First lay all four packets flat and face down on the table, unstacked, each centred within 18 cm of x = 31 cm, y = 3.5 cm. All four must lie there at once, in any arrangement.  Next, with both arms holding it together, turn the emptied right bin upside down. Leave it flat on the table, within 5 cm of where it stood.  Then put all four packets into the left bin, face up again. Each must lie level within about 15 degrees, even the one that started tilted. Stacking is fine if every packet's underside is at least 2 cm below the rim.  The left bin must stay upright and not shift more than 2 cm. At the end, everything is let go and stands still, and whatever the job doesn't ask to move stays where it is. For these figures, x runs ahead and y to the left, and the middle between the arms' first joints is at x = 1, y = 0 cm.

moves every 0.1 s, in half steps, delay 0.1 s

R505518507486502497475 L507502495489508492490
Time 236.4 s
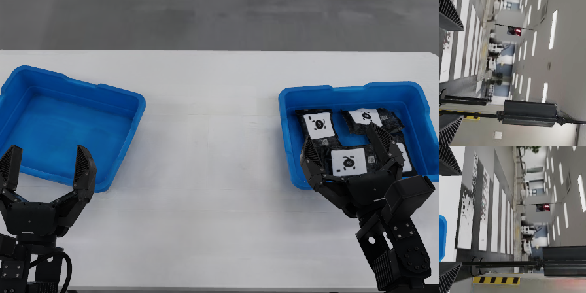C563 R546653338472505596596506527107e566651190 L432648327501479598599490497107e429647180

R510538514472502497475 L514506492479516484490
R513534519471502494479e554496539 L516500489477518483491e417470476
R514532521472504495491e560494548 L516500489475518483500e405466484
R508538520471500492500 L525504486474522485500
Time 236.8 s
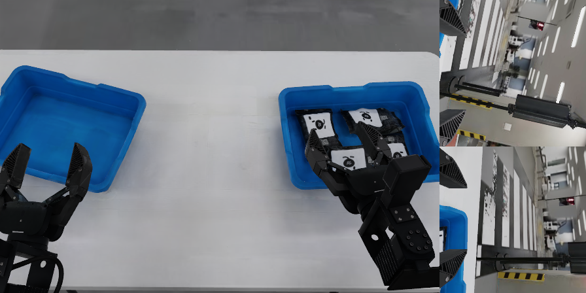C563 R549662341476527593597509523082e571651196 L435650325511495599596474489096e420644177

R506540522471500492500 L519502487474520485500
R512536525473502493500 L516500489474518485500
R512542525473504493500 L514496490476516485500
R511548527471504490500e518494577 L514500490474516485500
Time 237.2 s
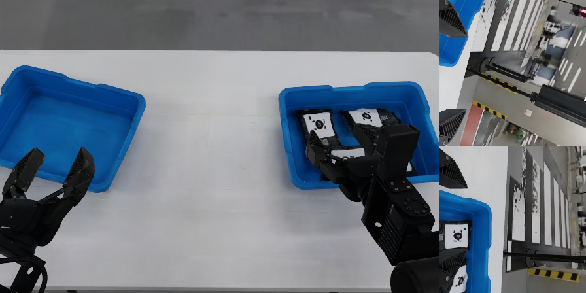C563 R552673344479549585598508519082e575651209 L439651323525512596589459482096e408639177

R509550528471502490500e517490583 L514500492474516487500e447482522
R513546527474502489500 L513496494478516488500e450484527
R508540522479502492500 L511496496481514490500
R503532519483500493500 L506498499483510493500
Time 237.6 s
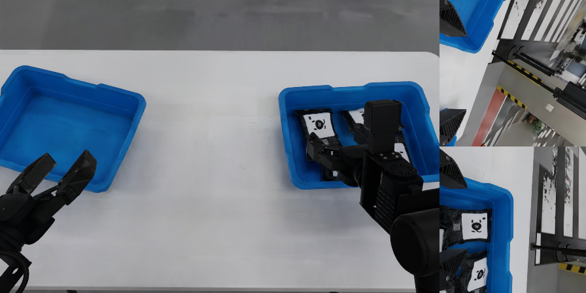C563 R554683348485565574599505516082e576649222 L443653321537526589582446482096e400636181

R503530515485500493500 L504496501487508495500
R504522513489500496500 L502498500491506496500
R502520511491502496500e509488526 L500500500493504497500
R500516508493502497500e512488521 L500502500494504497500
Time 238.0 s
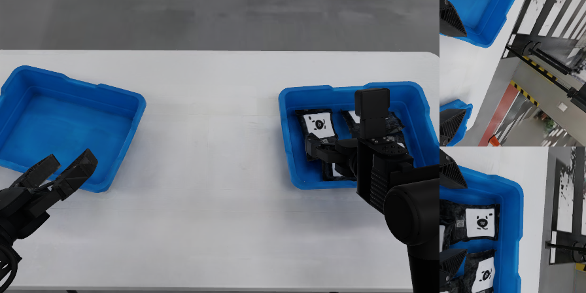C563 R555689350488572568599503515082e576648230 L444652320543532585579441482096e395635185

R503514507494500497500 L500500500494504499500
R505514505494500497500 L502500500494504499500
R504516503493500497500 L500498502494502497500
R505514505494500497500 L500502500494502497500
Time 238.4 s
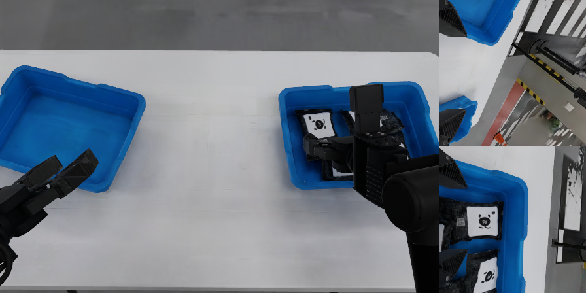C563 R556692351490576565599501515082e577646233 L445652320546534582577438483096e393634187

R501508504
R500504502
Re511494504
Re511494504
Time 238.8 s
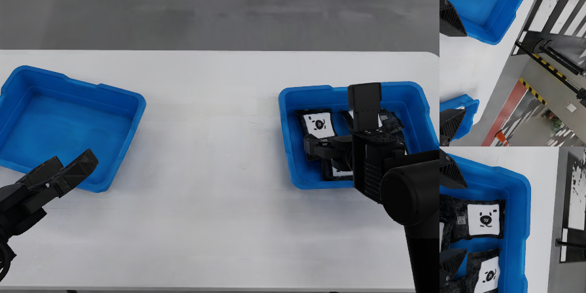C563 R555693352490576564599501515082e577646235 L445653320547535581576438483096e393634187

hold
hold
hold
hold
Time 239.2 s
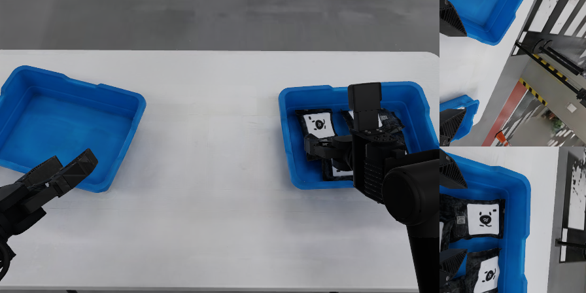C563 R556693352490576564599501515082e578645235 L445653320547535581576438483096e393634188

hold
hold
hold
R496522520491500496500
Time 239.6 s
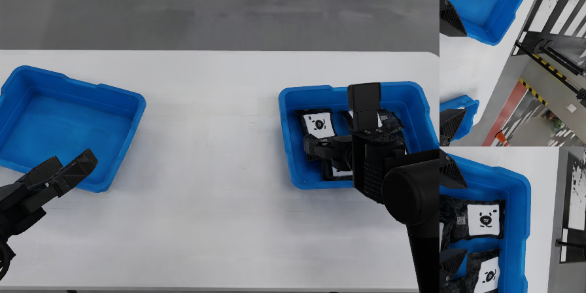C563 R556693352490576564599501515082e577644237 L445653320547535581576438483096e393634188

R491546537483498495500
R486536540486498497500
R492530533
R492532529
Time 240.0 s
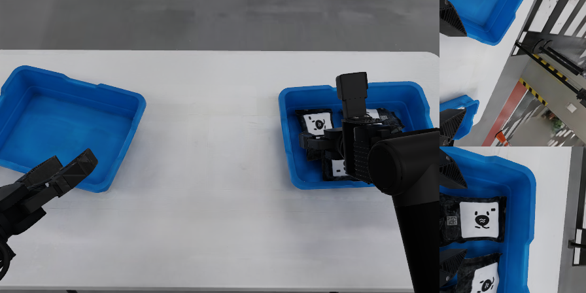C563 R555701359491582557599500515082e575641245 L445653320547535581576438483096e393634188

R494534519
R495526517e503488517
R496514509e506490511
R503510507
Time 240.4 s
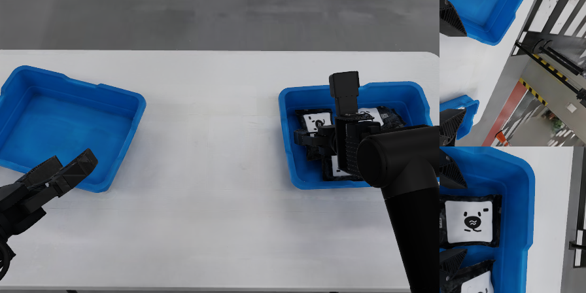C563 R554706362491582557599500515082e575639249 L445653320547535581576438483096e393634188

R498512508
R498514510
R496514509
R497512507
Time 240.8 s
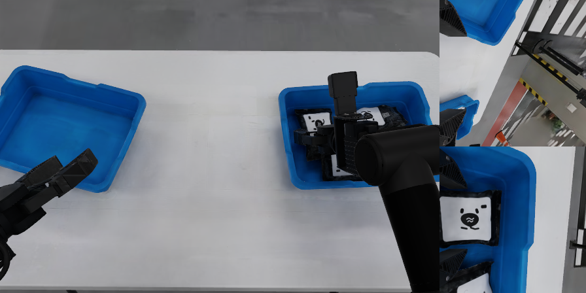C563 R554709364492582557599500515082e574639250 L445653320547535581576438483096e393634188

R497512507
R497510507
R497506504
hold
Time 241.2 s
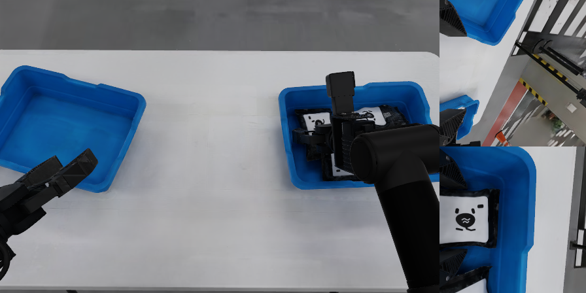C563 R554710365491582557599500515082e573638251 L445653320547535581576438483096e393634188

hold
hold
R498500500500500500460 L521500498502504488500
R498500500500500500460 L540502495502510478500
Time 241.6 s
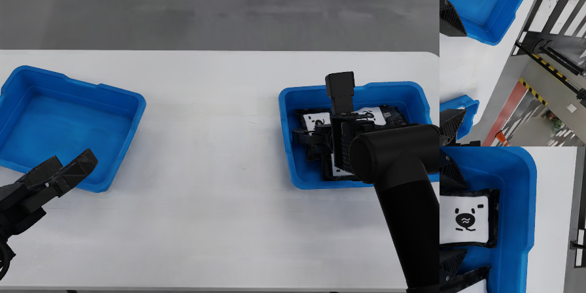C563 R553711365491582557599500515074e573638252 L446652320549533581574436482096e393635188

R500500500500500500460 L548506495501512472500
R500502498498500500460 L547504497503510472500
R500490502510500502460 L550504495503510472500
R498476508524500505460 L552504494503510472500
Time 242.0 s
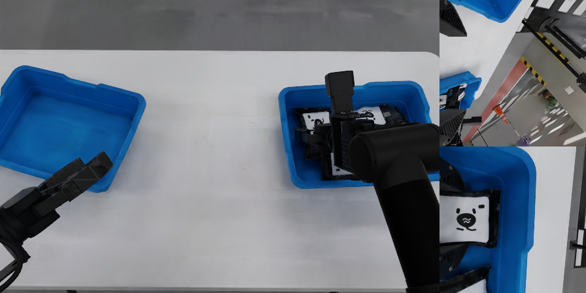C563 R553709366491580559599500515066e574639249 L456653318561521577559423474096e397638188

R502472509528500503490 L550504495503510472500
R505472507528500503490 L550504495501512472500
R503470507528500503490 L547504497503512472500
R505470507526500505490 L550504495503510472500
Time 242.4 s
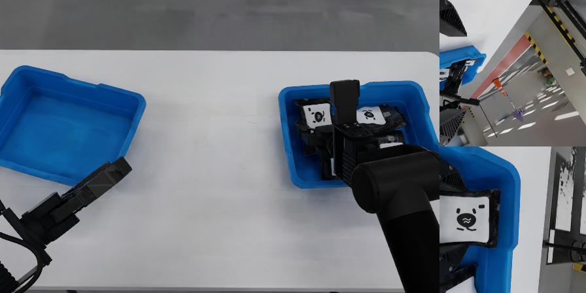C563 R552703368489566574599500516072e577643241 L466653317570506571540414468096e402642190

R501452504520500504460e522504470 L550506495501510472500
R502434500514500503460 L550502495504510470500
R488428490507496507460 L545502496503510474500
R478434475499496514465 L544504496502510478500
